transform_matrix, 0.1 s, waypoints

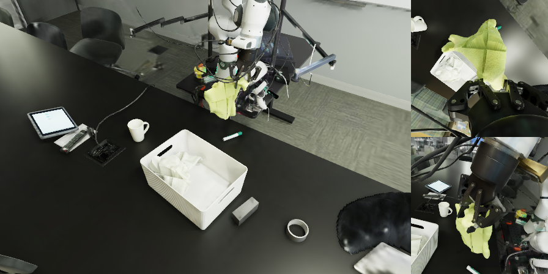R 440 357 403, 25 5 -97, -65 75 -13, 47. Camera 1337 848 1061, -57 -44 -69, -61 79 0
matrix: -0.721 -0.646 0.253 0.440 -0.658 0.752 0.045 0.357 -0.219 -0.134 -0.966 0.403; gripper: 0.047

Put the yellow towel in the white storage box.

matrix: -0.897 -0.322 0.303 0.497 -0.316 0.946 0.069 0.356 -0.309 -0.034 -0.951 0.431; gripper: 0.007
